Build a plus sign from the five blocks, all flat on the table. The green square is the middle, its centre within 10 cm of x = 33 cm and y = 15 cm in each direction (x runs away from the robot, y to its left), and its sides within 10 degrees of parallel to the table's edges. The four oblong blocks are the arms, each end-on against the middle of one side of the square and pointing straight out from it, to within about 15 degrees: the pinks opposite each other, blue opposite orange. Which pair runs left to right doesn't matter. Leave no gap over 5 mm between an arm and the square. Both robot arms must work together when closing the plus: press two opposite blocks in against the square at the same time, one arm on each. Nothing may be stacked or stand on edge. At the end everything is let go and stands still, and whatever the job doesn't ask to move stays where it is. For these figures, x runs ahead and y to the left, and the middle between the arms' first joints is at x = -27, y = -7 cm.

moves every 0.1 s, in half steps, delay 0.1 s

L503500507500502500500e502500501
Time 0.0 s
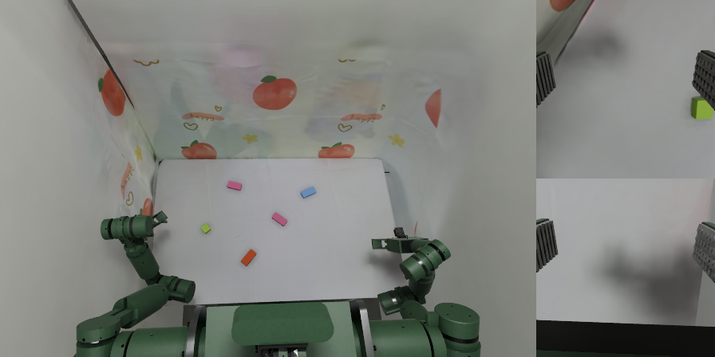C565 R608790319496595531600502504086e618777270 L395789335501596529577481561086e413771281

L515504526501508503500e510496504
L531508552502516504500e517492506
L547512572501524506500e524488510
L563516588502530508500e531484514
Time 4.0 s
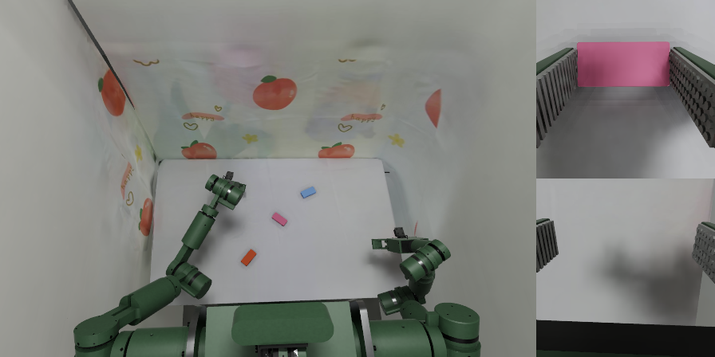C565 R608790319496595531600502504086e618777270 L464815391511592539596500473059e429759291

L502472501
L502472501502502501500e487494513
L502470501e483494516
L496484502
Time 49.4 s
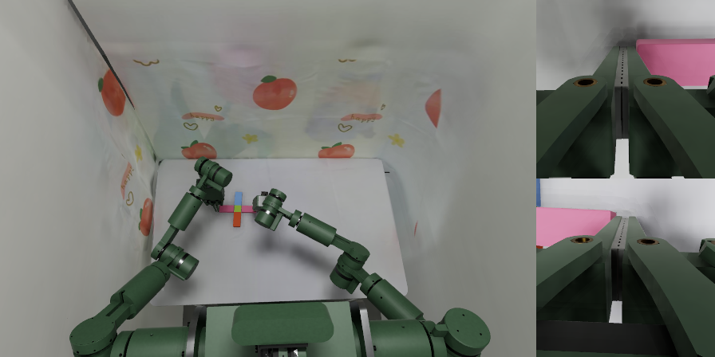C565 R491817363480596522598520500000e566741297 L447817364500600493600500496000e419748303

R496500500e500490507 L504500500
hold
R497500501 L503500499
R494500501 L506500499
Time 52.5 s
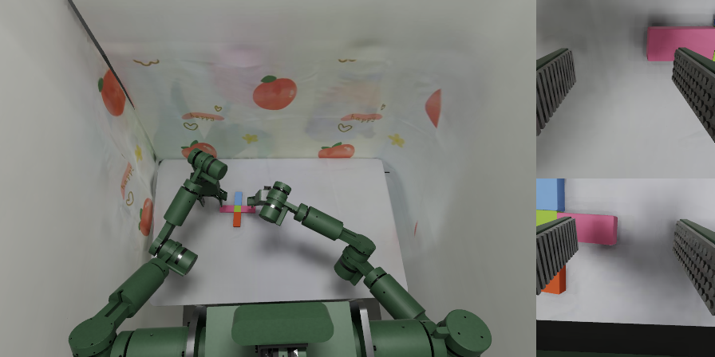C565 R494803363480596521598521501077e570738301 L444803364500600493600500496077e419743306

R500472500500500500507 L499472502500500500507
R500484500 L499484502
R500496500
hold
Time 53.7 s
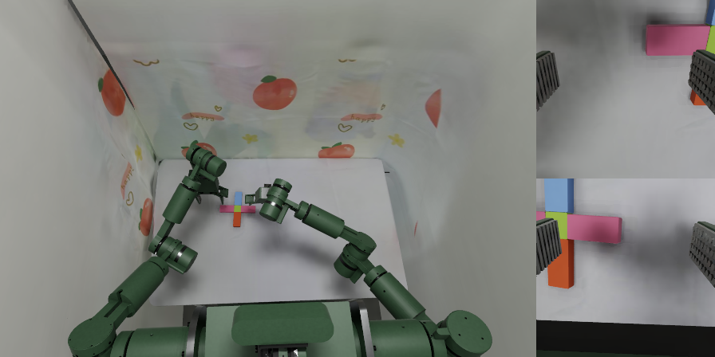C565 R494799363480596521598521501083e570736302 L444800364500600493600500495083e419741307

hold
hold
hold
hold
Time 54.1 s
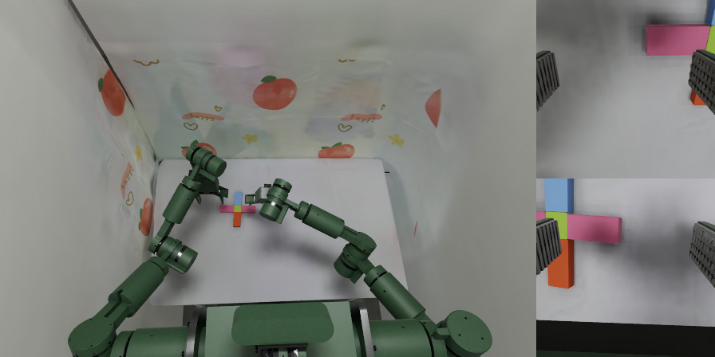C565 R494799363480596521598521501083e570736302 L444800364500600493600500495083e419741307

done
